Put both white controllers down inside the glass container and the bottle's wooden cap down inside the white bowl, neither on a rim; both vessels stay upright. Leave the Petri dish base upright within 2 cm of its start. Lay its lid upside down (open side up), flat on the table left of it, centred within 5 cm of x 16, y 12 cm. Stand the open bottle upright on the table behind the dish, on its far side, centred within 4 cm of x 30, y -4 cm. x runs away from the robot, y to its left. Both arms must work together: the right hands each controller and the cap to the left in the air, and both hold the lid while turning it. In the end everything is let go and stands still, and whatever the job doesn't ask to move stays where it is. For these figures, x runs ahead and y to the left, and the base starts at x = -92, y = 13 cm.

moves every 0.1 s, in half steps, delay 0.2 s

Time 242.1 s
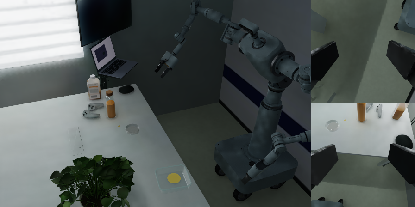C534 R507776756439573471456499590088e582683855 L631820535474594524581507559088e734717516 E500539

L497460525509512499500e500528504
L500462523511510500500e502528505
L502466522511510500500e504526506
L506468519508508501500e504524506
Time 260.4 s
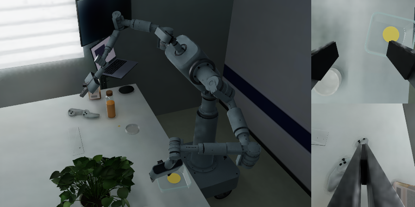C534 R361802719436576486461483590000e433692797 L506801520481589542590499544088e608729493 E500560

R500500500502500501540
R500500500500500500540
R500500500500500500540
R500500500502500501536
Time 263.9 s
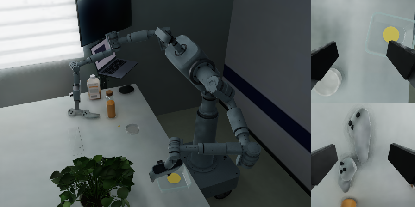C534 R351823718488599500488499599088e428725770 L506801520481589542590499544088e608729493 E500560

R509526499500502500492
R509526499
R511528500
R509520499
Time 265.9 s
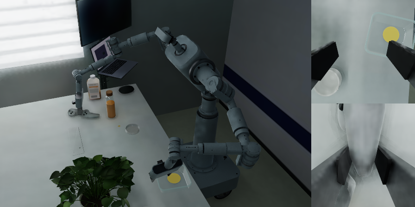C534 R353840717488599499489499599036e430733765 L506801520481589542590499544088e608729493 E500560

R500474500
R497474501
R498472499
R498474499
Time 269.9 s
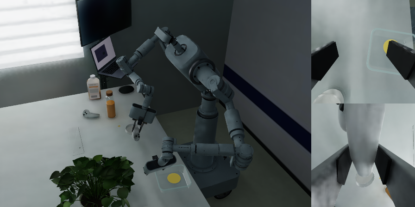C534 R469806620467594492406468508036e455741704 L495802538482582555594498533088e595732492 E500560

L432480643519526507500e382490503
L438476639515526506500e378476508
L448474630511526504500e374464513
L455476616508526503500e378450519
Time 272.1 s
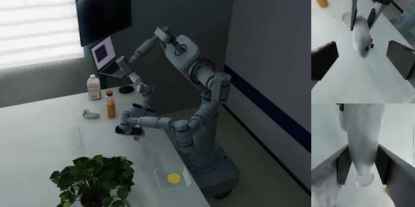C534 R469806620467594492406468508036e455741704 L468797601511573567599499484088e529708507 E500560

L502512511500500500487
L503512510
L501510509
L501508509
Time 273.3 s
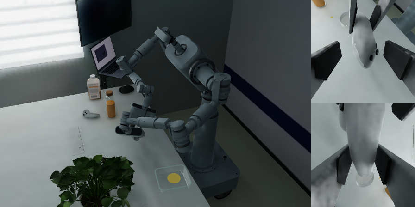C534 R469806621467594492406468508036e455741704 L468802607512573567599499483076e526710510 E500560

L501504503
L501504503
L501504503
L501502503
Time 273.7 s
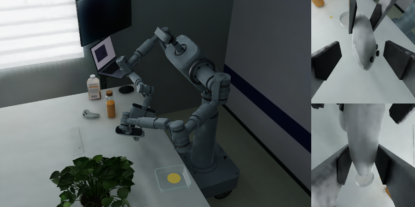C534 R469806621467594492406468508036e455741704 L468803607512573567599499483076e526711510 E500560

L500502504
L500504504
L501504503
L501504503
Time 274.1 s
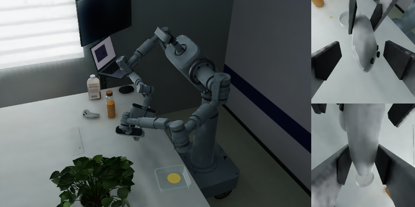C534 R469806621467594492406468508036e455741704 L468803608512573567599499483076e525711510 E500560

L500504504
L501502503
L500502500500500500460
L500502500500500500460
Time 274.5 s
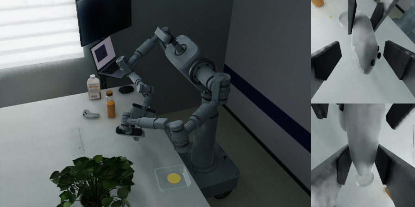C534 R469806621467594492406468508036e455741704 L468804608512573567599499483076e525711511 E500560

L500500500500500500460
L500500500500500500460
L500500500500500500460
L499500502500500500460
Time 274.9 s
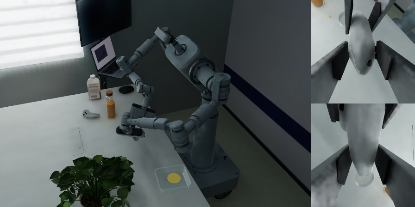C534 R468807621467594493406468509036e455741704 L469804608512573567599499483046e525711511 E500560

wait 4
R500498500500500500540
R500498500500500500540
R500500500500500500540
R500500500500500500522
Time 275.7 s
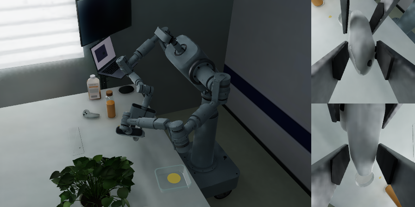C534 R468806621467594493406468509075e455741704 L469805608512573567599499483046e525711511 E500560

R500500500500500500505
hold
hold
hold
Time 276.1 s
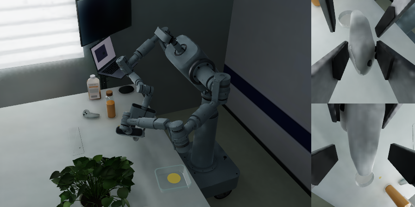C534 R468806621467594493406468509088e455741704 L469805609512573567599500483046e528714509 E500560

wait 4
L503498497504500501490e512510491
L512500485511494504490e545538470
L521502465517486506490e588564447
L533506439518480509490e625578437
L540510412516476510490e654574436
L544510393511474512490e665558446
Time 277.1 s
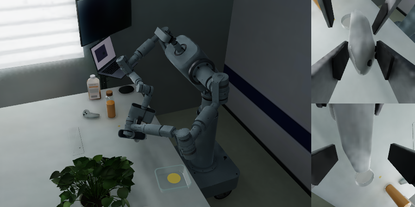C534 R467806622467594493406468510088e455741705 L473805601501565576599507493046e545724501 E500560

L546512389504474512490e658536461
L543512403499478508490e629516476
L530508439497488503490e578504490
L515504476e529500496
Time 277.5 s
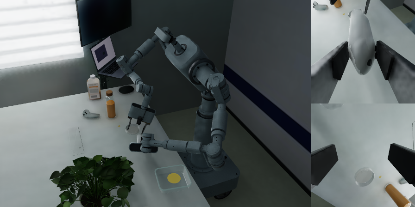C534 R467806622467594493406468510088e455741705 L481807580484563576598515509046e569732494 E500560

L503500497
hold
hold
hold
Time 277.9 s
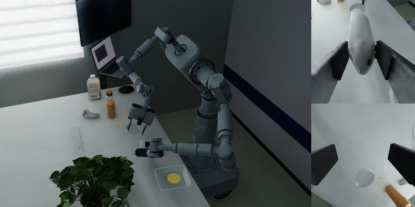C534 R468806621467594493406468509088e455741704 L485808575482563575598515511046e585730492 E500560

L533522450498496495490e539500497
L621564344490486481490e624486494
L698580272484480469490e676458496
L678554314484484473490e637450502
L583520421491492488490e561472502
L517504487
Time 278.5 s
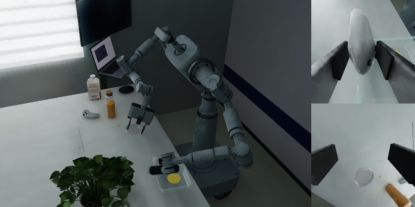C534 R467806622467594493406468510088e455741705 L515820540486573567598500520046e600727492 E500560

hold
hold
hold
hold
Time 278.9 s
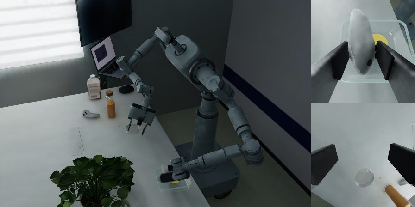C534 R468806620467594492406468509088e455742705 L519820538486574566598499521046e608724492 E500560

hold
R487502506499506497500e494506511
R449512522495526490500e482520536
R400524546490552481500e468538569
R355536576487572476500e458550602
R319546615488588474500e457556627
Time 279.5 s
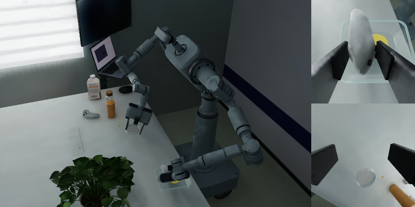C534 R458808625473596494407476529088e451746713 L519820538486574566598499521046e608724492 E500560

R294554654489600477500e463556646
R286554694489604483500e473550659
R292546724492602488500e482538664
R314536738496594494500e493524653
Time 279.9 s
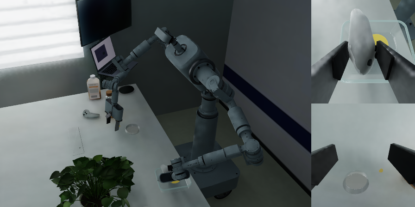C534 R415819656487599498449495586088e444756740 L519820538486574566598499521046e608724492 E500560

R352522722496580499500e501514630
R392510682497560501500e505504602
R441504613499534502500e504500559
R480500544502512501500e503500522
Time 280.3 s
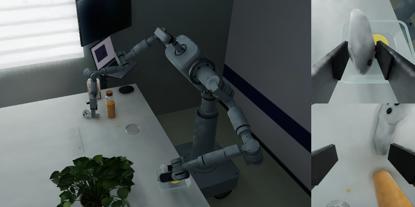C534 R381824705489599502510499600088e443760768 L518820538487574566598499521046e607724492 E500560

R497500508
hold
hold
hold
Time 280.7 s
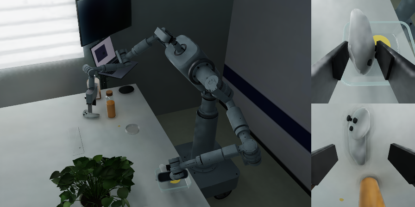C534 R380824709489599503513499599088e445761773 L517820539487574566598499520046e605724492 E500560

R504510495500500500479 L503508499
R510518489500500500479 L504516499500498500490
R514520486500500500494 L504518499
R514522486 L504518499
R511520487 L504518499500498500490
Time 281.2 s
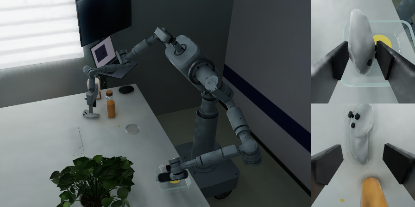C534 R382827707489599503514499599069e445762772 L517822539486574566598500521046e605725492 E500560

R505522493 L503522499
R499524497 L502526501
R498526499 L502528501
R499526502 L502528501
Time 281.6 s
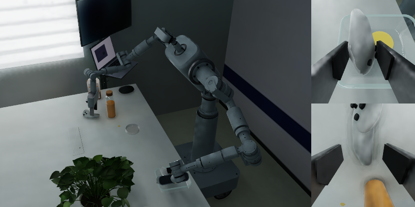C534 R383832706488599502514499599068e447764771 L517828539486574566598500522046e604727492 E500560

R499526502 L500528500
R498526499 L500526500
R499526497 L502526501
R500514500500498500460 L502516501500500500514
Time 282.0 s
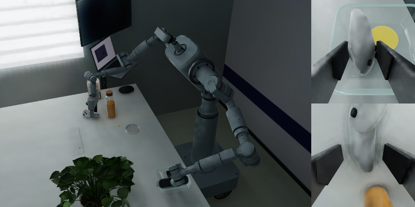C534 R382838706488599502514499599068e448765770 L517834539486574566598500522046e603729493 E500560

R500502500500498500460 L502504501502500501508
R500500500500500500460
R500500500500500500460
R501500498500500500460
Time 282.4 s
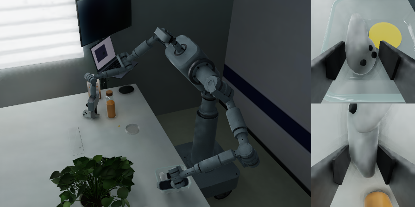C534 R382839706489599502513499599042e448766770 L518835539485573567598500522055e602730493 E500560

R501500498500500500460
hold
R500494500 L500488500
R500486500 L500476500
R500484500 L498472499
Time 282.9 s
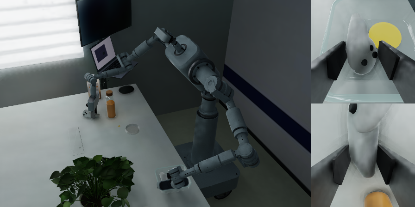C534 R382839706489599502513499599042e448766770 L518835539486573567598499521055e602730493 E500560

R498486499 L498472499
R498484499 L500472500
R501488498 L501480498
R499486497 L499480497498500499534
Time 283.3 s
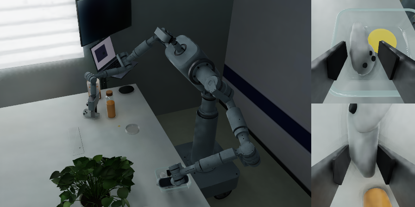C534 R383837706489599503513498599042e448765770 L517829540486573567598499521055e604728492 E500560

R498480499 L501474498498500499534
R498478499 L501472498500500500516
R498480499 L500474500
R498490499 L498486499
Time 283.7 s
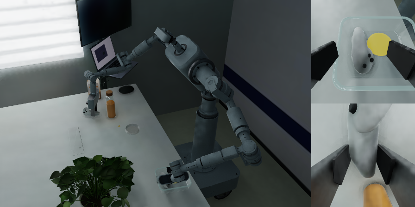C534 R383833706489599503513498599042e447764771 L518824539486573567598499521088e605725492 E500560

hold
hold
hold
R510498478500494500490e500500489
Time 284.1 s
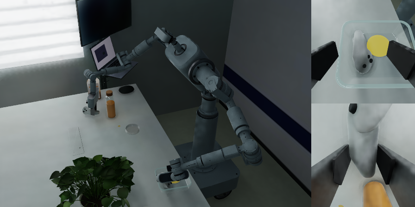C534 R383832706489599503513499599042e446764769 L517822540486573567598499521088e606725492 E500560

R543494422499474497490e497500461
R584484354498448495490e497498425
R622470306497426497490e499492394
R658456280498412499490e505484372
R686444280501402504490e512474358
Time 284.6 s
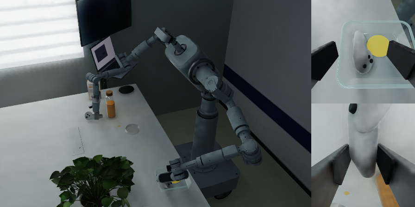C534 R399829679491600498477500597042e447762756 L517822540486573567598499521088e606724492 E500560

R704434296501396509490e520464354
R704430331504400512490e528456361
R689434368505408515490e534454374
R664444403504420514490e534456398
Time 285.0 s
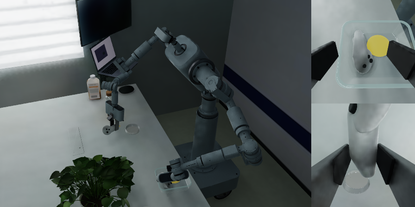C534 R446814633489599493412493546042e451755725 L517822540486573567598499521088e606724492 E500560

R622458437504440514490e529464425
R572476466503466510490e521478454
R528490487501488503490e509492482
R503498497
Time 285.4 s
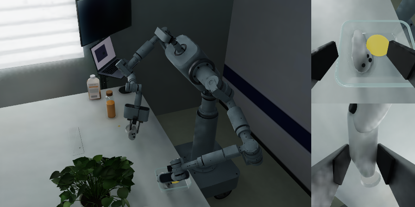C534 R469807620485598491401485509042e456749710 L518822539486573567598499522088e607724492 E500560

hold
hold
hold
L494498506e494506500
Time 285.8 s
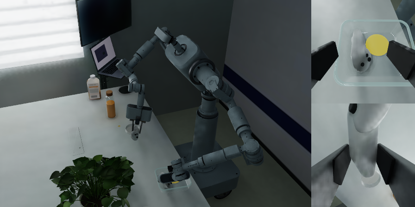C534 R469807620485598491401485509042e456749708 L519822539486573567598499522088e606726492 E500560

L476494525502508501500e477524500
L454488549504514501500e450546503
L428480574506518502500e427566507
L414474590504522501500e406580517
L403466603501522503500e392588528
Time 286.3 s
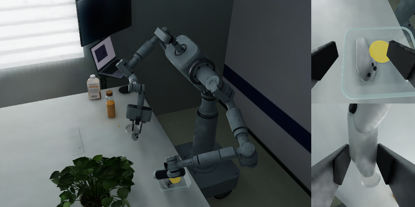C534 R469807620485598491401485508042e456749708 L510819548492572569599498513088e598734494 E500560

L400456608501522503500e382590542
L401450613501520503500e373588556
L403444613500516504500e374578569
L411440608499512504500e380568577
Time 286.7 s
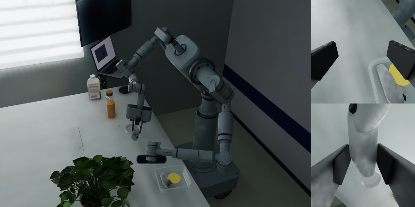C534 R469807620485598491401485508042e456749708 L490811570503572569600499498088e575751502 E500560

L424440602499508502500e389558583
L436444592499504502500e404544582
L452452574e423532572
L467462556500502500500e443520558
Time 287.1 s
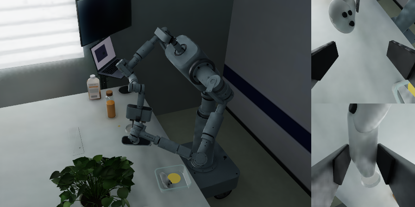C534 R469807620485598491401485509042e456749708 L474799590506573568600499492088e552764517 E500560

L481478534e466510534
L493492514e486504514
hold
hold
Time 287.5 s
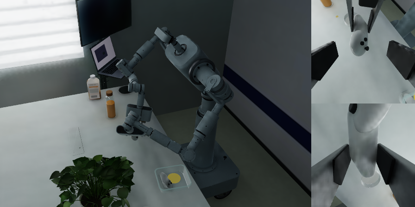C534 R469807620485598491401485509042e456749708 L469794599507573568600500490088e543768526 E500560

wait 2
L497508508
L497516514
L499520515
L499518515
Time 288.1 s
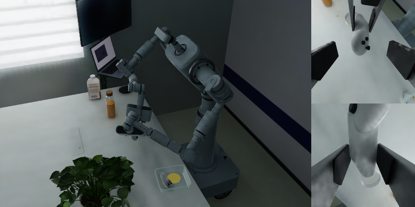C534 R469807620485598491401485509042e456749708 L468796600506573568600500491088e542769527 E500560

L500514513
L500512513500498500487
L500512511500498500487
L503512510500500500495
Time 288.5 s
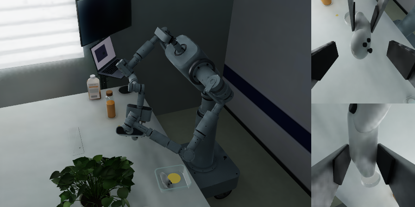C534 R469807620485598491401485509042e456749708 L468799602506573568600500492080e543770528 E500560

L503510510
L501508509
L499506508
L502506507
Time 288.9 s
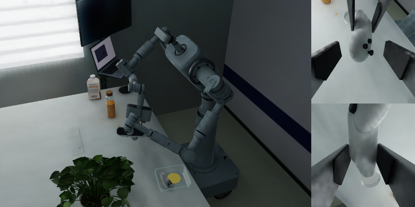C534 R469807620485598491401485509042e456749708 L468801604506573568600499492076e543771530 E500560

L502508507
L500506506
L501504504
L501504504
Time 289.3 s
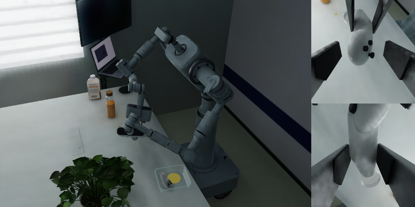C534 R469807620485598491401485509042e456749708 L468802605506573568600499492076e543772530 E500560

L501504504
L501504504
L501504504
L501504503
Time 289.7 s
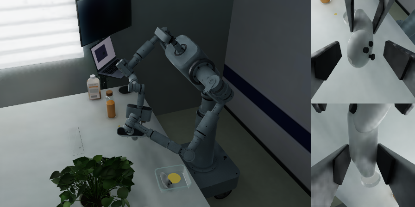C534 R469807620485598491401485509042e456749708 L468803606506573568600499492076e544772531 E500560

L501504503
L501504504
L501502504
L501502503
